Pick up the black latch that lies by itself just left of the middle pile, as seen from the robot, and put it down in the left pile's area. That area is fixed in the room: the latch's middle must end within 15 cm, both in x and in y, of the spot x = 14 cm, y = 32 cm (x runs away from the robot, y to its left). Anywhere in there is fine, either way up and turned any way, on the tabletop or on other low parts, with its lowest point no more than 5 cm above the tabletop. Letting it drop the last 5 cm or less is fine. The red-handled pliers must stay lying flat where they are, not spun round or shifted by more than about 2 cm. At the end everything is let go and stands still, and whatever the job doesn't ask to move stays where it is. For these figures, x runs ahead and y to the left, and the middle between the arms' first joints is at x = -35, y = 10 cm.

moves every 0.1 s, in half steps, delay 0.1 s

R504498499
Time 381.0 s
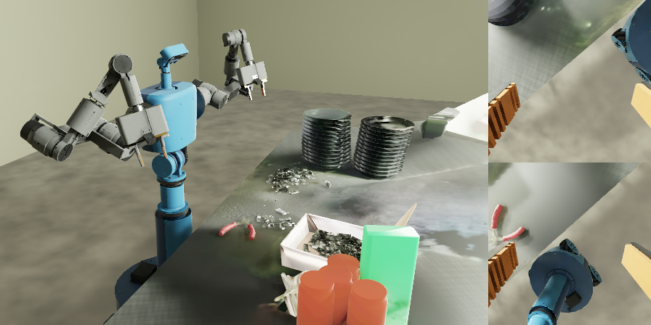C520 R431624590527596490413519454069 L515625821525596490415517451068

R513494495498502501500
R528490490498504501500
R544486486496506499500
R558486485494506500500
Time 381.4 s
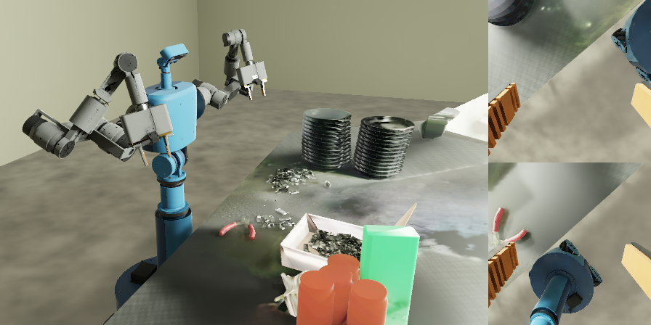C520 R435622589526596489413518455069 L515625821525596490415517451068

R574486486492506501500
R588490485490506502500
R604496488488506502500
R617504494486504503500
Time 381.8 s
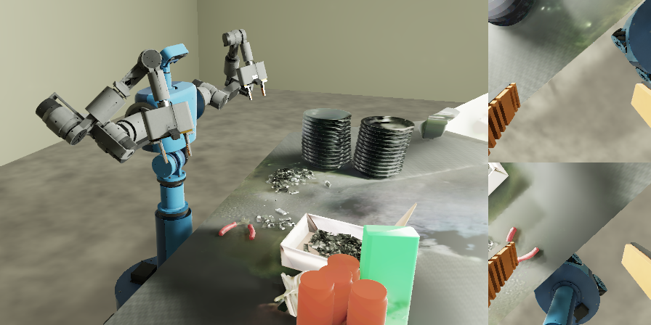C520 R453620586524595482410515458069 L515625821525596490415517451068

R628516500485500501500
R638530510484498502500
R645544519484496502500
R649562535484492502500
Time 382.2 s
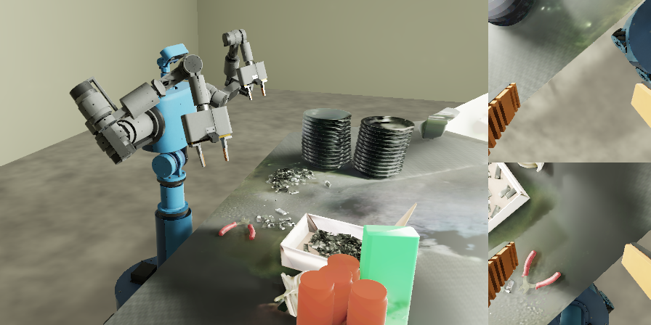C520 R482625587523593471410509458069 L515625821525596490415517451068

R646578549483488500500
R638590565485486499500
R628600581487484500500
R616610596487480500500
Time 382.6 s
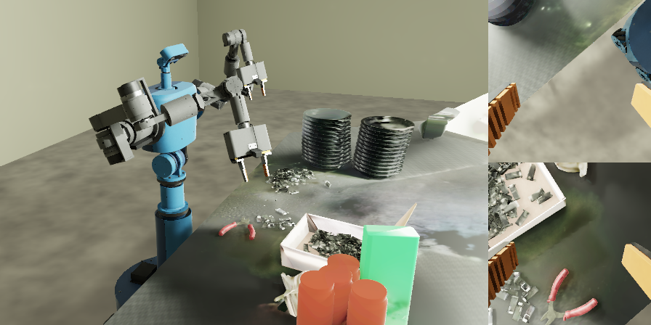C520 R512643598526589463414504449069 L515625821525596490415517451068

R599614609489478498500
R582612619492476496500
R565608625495476498500
R549602629497478497500
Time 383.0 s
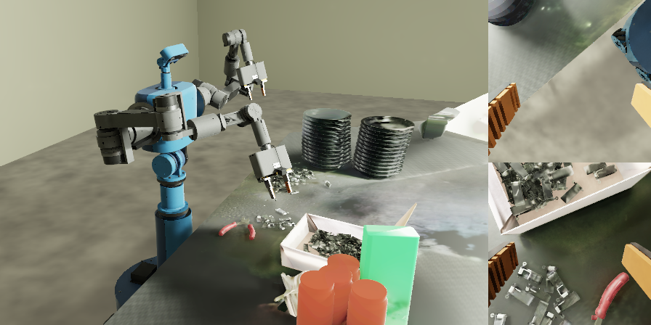C520 R533667622533586462423501436069 L515625821525596490415517451068

R534592628499478496500
R521582622499478498500
R511568611499482498500
R505552596501484497500
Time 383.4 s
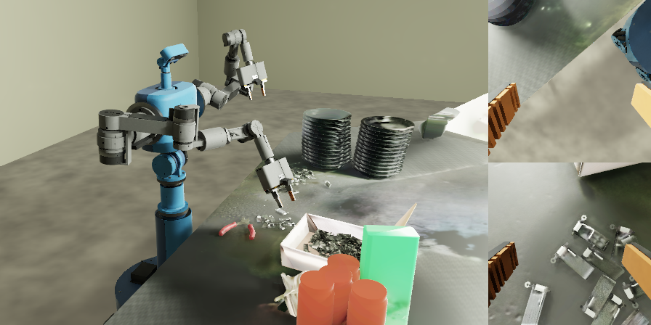C520 R539688652541585468436502423069 L515625821525596490415517451068

R500538577501488497500
R498526554501492497500
R500512530501494497500
R501502508
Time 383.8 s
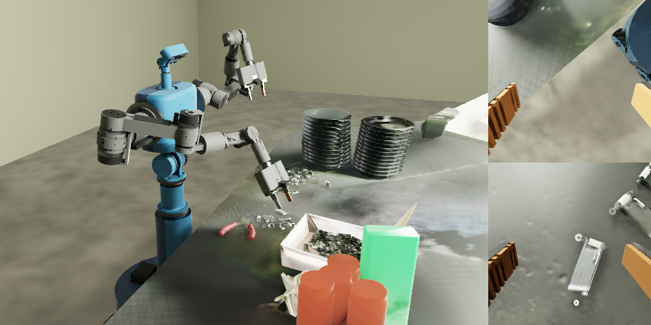C520 R539695665545585472442504419069 L515625821525596490415517451068

hold
R504498494
R504498494
R503496497
R501498497
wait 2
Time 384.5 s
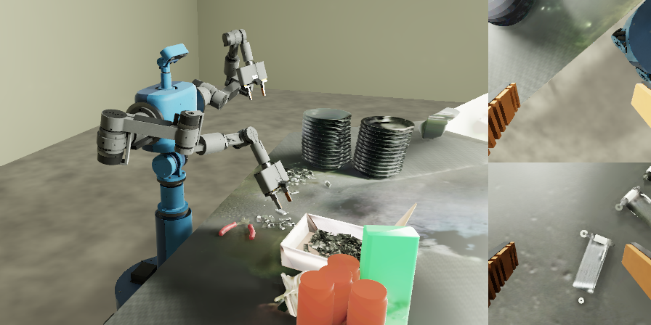C520 R539695665545585472442504419069 L515625821525596490415517451068

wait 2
R497502497500504500495
R494506494500508500495
R493508492500508500495
R494506494500506500495
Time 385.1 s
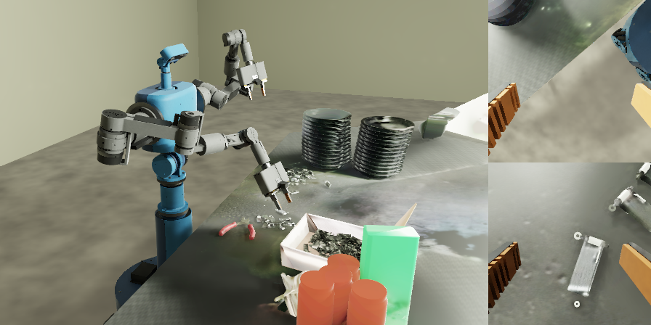C520 R539695664544585471439504421064 L515625821525596490415517451068

R496506495501506502495
R496506495499506503495
R495504498500504500495
R495504498500504500495
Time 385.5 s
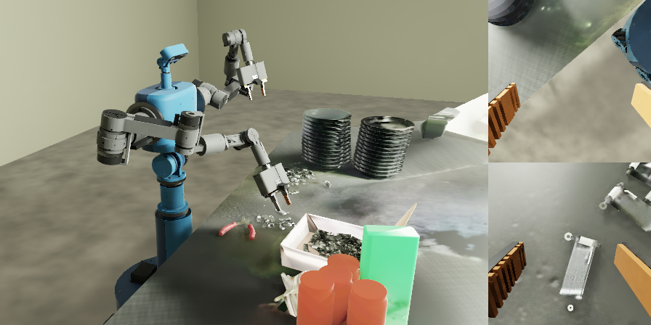C520 R538696663542585468435504424057 L515625821525596490415517451068

R497504497500504500495
R497504499500502500495
R497506499500502500495
R497506499500502500495
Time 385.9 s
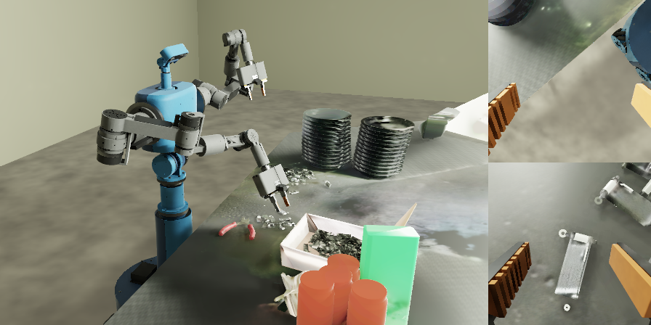C520 R537698662541585467433504426051 L515625821525596490415517451068

R499504498500502500495
R499504498500502500495
R497504499500502500495
R497504499500500500495
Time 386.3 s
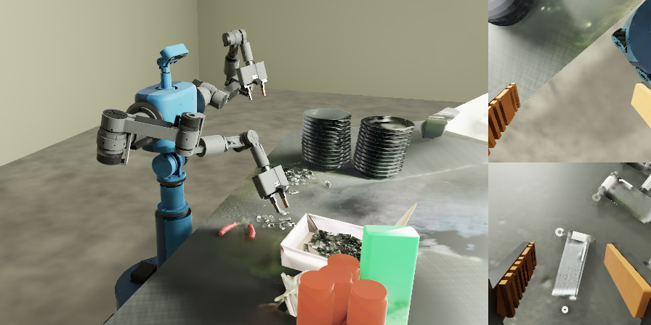C520 R537699662541585467432504427044 L515625821525596490415517451068

R500504500500500500495
R501506502500500500495
R501506502500500500495
R498504501500500500495
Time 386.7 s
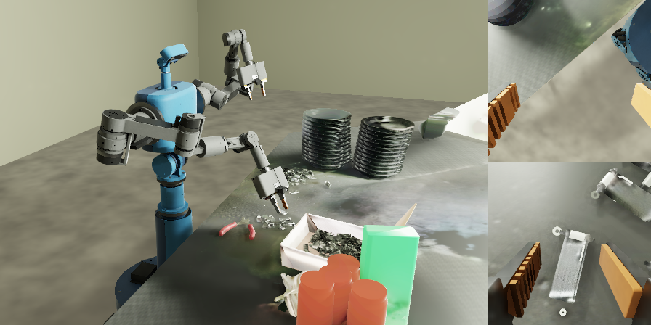C520 R536700662541585466432504427037 L515625821525596490415517451068

R498502501500500500495
R500502500500500500495
R500502500500500500495
R500500500500500500495
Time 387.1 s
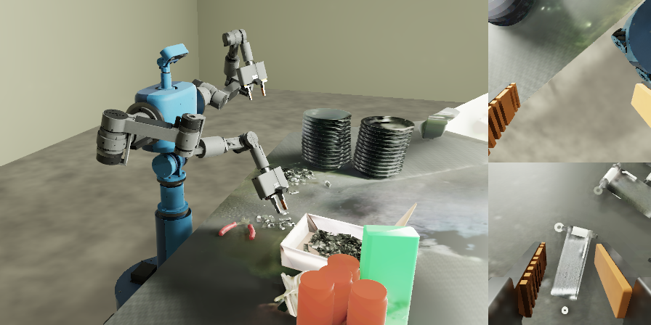C520 R536700662541585467432504427030 L515625821525596490415517451068

R500500500500500500495
R500500500500500500495
R500500500500500500495
R500500500500500500495
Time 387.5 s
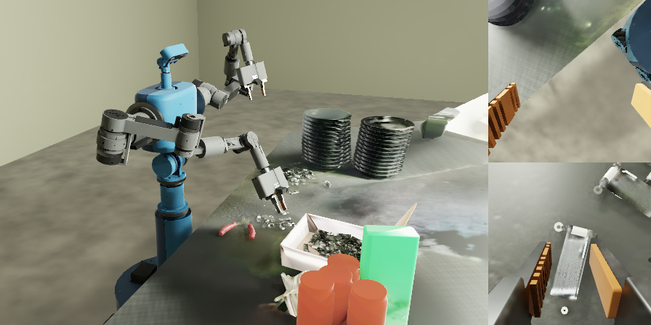C520 R536700662541585467432504427024 L515625821525596490415517451068

R500500500500500500495
R500500500500500500495
R500500500500500500495
R500500500500500500495
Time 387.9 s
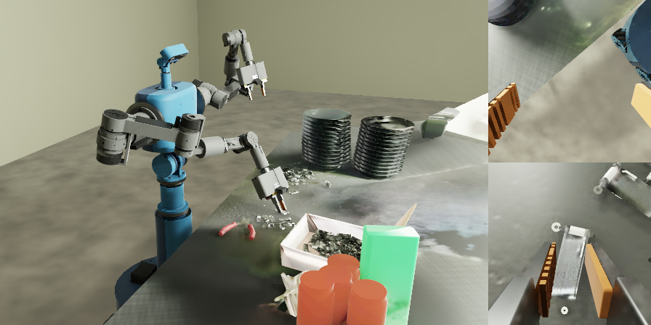C520 R536700662541585467432504427018 L515625821525596490415517451068

R500500500500500500495
R500500500500500500495
R500500500500500500508
hold
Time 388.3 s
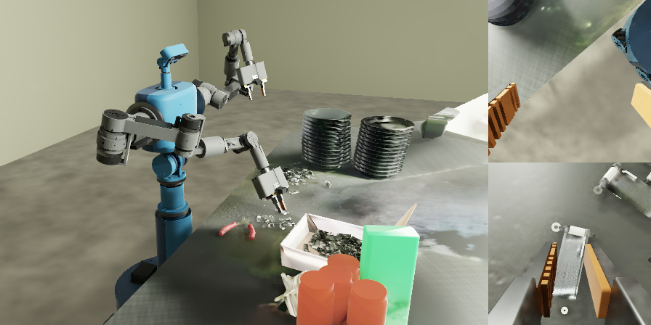C520 R536700662541585467432504427018 L515625821525596490415517451068

hold
hold
R500488500
R500476500
R500472500
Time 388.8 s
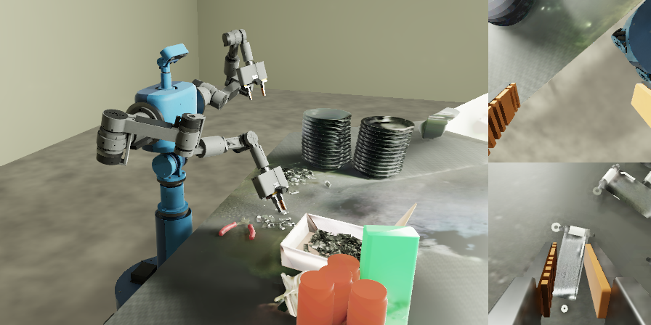C520 R536699662541585467432504427018 L515625821525596490415517451068

R500480500
R502480499
R502474499
R500472500
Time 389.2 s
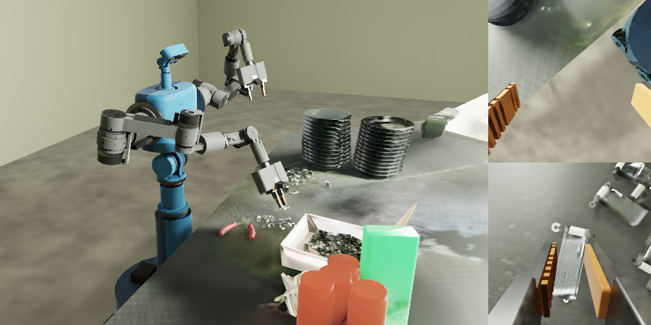C520 R536694662541585467432504427018 L515625821525596490415517451068

R500480500
R502492499
R500500500
hold
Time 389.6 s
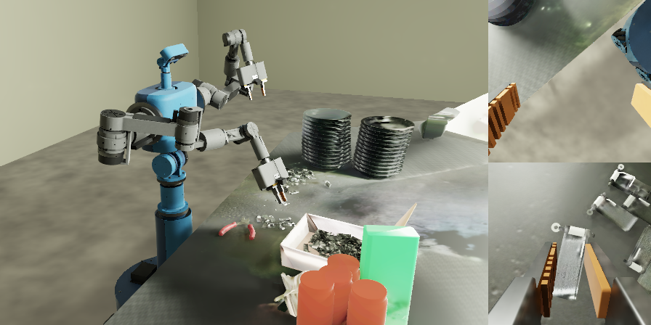C520 R536690662541585467432504427018 L515625821525596490415517451068

hold
R498502513501492502500
R496510553499470504500
R490520602499446504500
R478522638501428504500
R462518659503416503500
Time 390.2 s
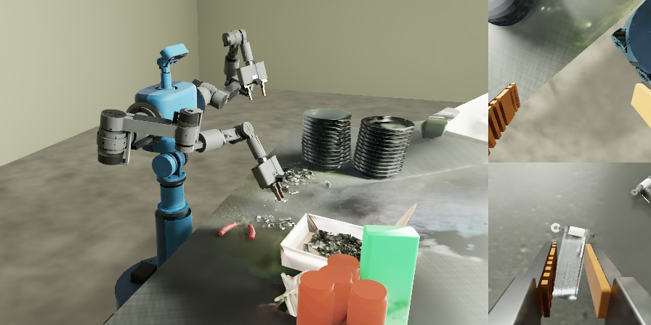C520 R535693678547586480457502410018 L515625821525596490415517451068

R448510661502416499500
R441502647503426497500
R445496618505442496500
R463496569503466497500
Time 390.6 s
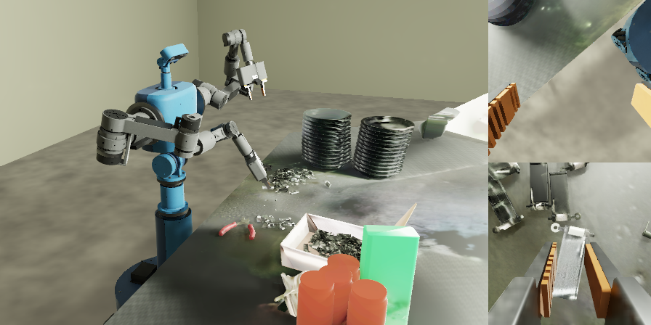C520 R524694711550586511516504401018 L515625821525596490415517451068

R485498524501488497500
R497500503
hold
hold
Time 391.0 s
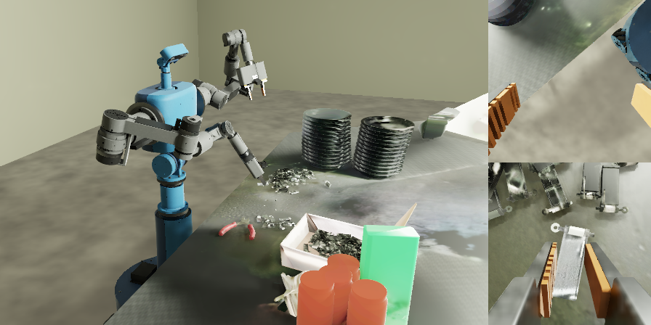C520 R520694717550585517526504404018 L515625821525596490415517451068

hold
R500512500
R500532500
R500536500
R498518501
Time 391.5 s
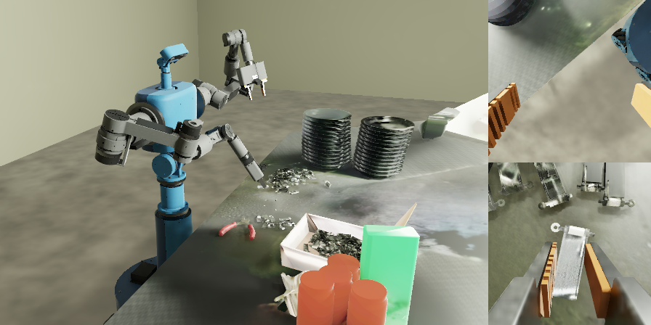C520 R521699716550585517526505403018 L515625821525596490415517451068

R500504500
hold
hold
hold
R500500500500500500516
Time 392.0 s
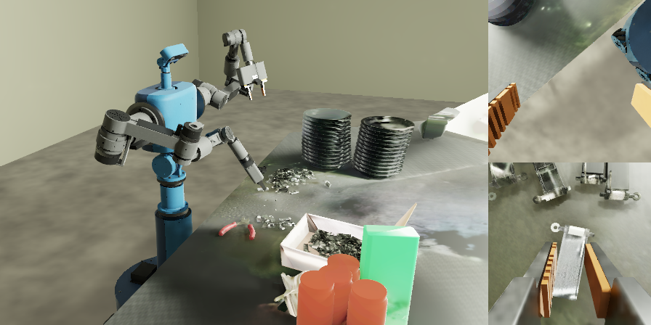C520 R520699716550585517526505403018 L515625821525596490415517451068

R500500500500500500516
hold
hold
hold
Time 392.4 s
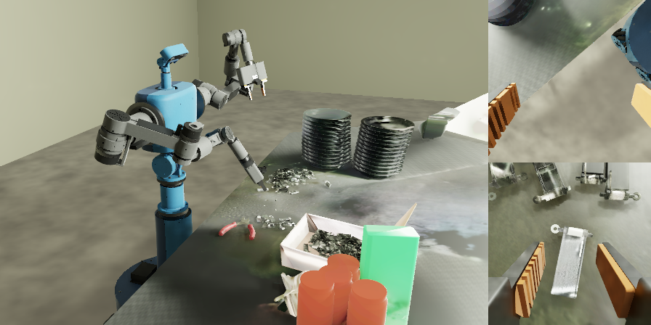C520 R520699716550585517526505403033 L515625821525596490415517451068

hold
R498488501
R496476499
R497478499
R496480495500500500534
R494476494500500500534
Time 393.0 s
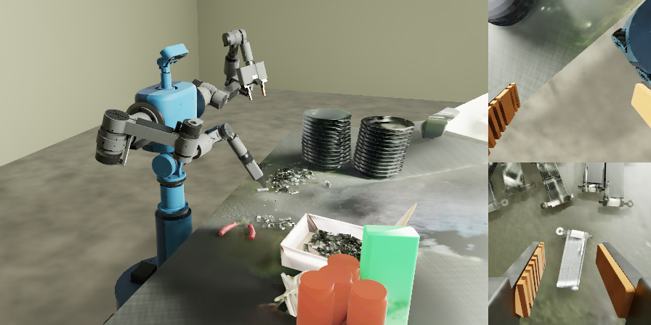C520 R520695717550585518526505404046 L515625821525596490415517451068

R492474495500500500509
R495484498
R494486496
R489480493
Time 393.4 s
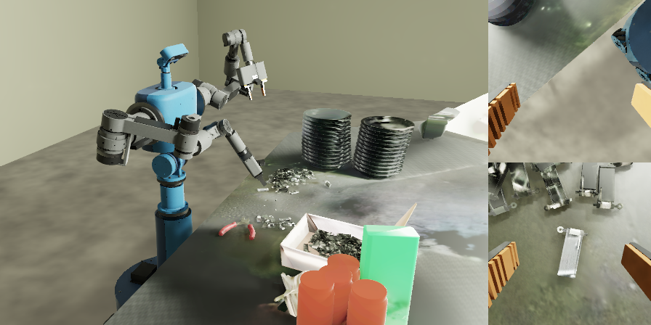C520 R518691716550585518526505404068 L515625821525596490415517451068

R488476491
R491482493
R497492497
hold
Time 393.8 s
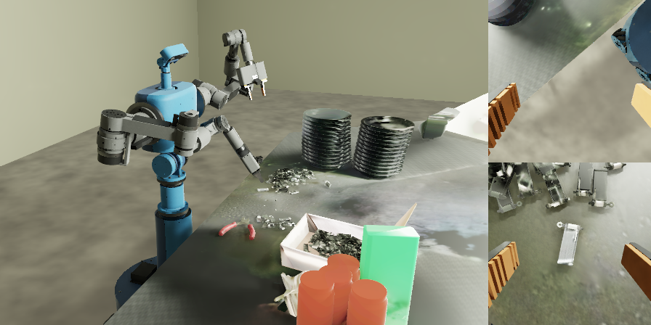C520 R516687714550585518526505404068 L515625821525596490415517451068

hold
hold
hold
hold
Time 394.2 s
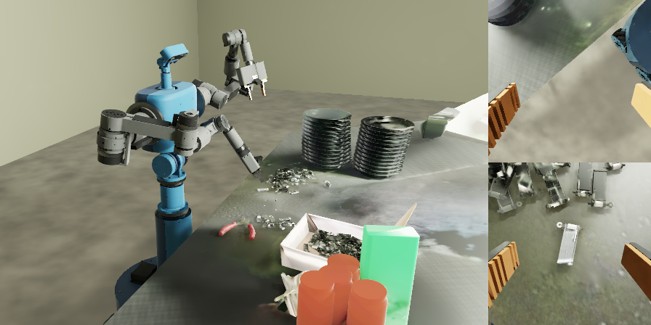C520 R516687714550585518526505404068 L515625821525596490415517451068

hold
hold
hold
hold
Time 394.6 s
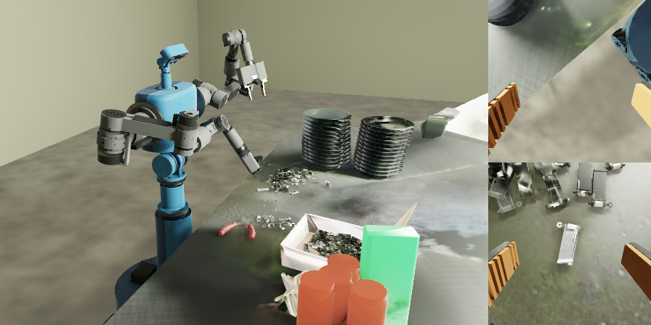C520 R516687714550585518526505404068 L515625821525596490415517451068

hold
hold
hold
hold
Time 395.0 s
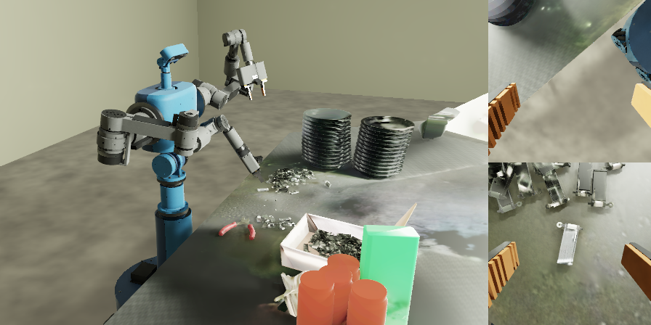C520 R516687714550585518526505404068 L515625821525596490415517451068

done
